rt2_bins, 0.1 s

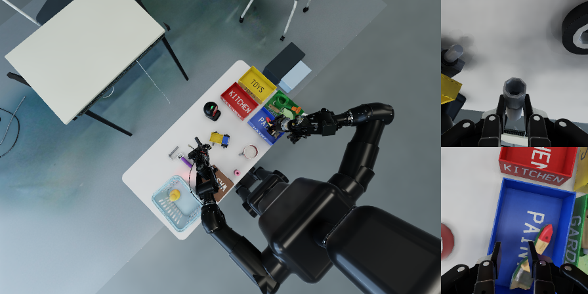R 331 -297 138, 33 4 -94, 19 -98 3, 35. L 548 87 62, 54 -26 -80, 20 96 -17, 23. Camera 385 66 1047, 7 -7 -100, -71 -71 0

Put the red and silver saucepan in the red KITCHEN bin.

0 125 133 125 129 130 130 159 128 128 128 128 128 128 254
